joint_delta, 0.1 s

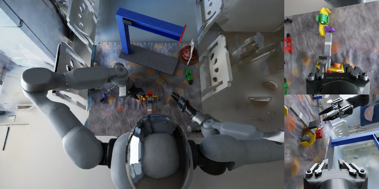R joints -22 11 -82 123 -25 -14 35, 347 -143 134, 74 61 -27, 34 0 94, 28. L joints -25 -43 89 -112 10 -22 43, 333 45 100, -13 -40 -91, -6 92 -40, 45. Camera -8 28 1217, 31 1 -95, 2 -100 -1

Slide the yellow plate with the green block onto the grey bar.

R500500500500500500500501 L488427495540393477569501
